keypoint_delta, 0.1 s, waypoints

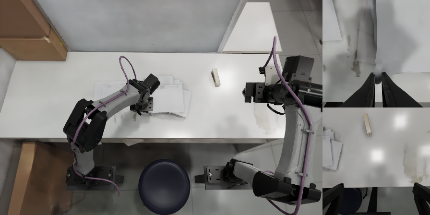R 363 642 305, -1 90 44, 100 2 -2, 90. L -76 892 331, -1 100 6, 100 1 0, 9. Camera 952, 1 93 36, 100 -1 0

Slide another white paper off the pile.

R500500500 L499502501495500500512500500
